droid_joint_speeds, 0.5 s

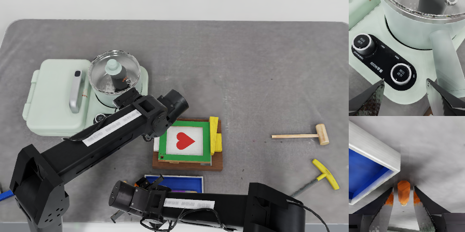R joints 74 112 69 -19 16 -150, 167 116 14, 38 32 -87, -65 76 0, 22. L joints -45 110 91 -64 -39 -82, 355 113 123, 49 39 -78, 63 -77 1, 46. Camera 8 12 849, 44 -2 -90, 1 -100 3

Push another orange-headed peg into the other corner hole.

[0.00, 0.00, 0.00, 0.00, 0.00, 0.00, 0.73, -0.02, 0.06, -0.02, 0.00, 0.00, -0.12, 0.47]
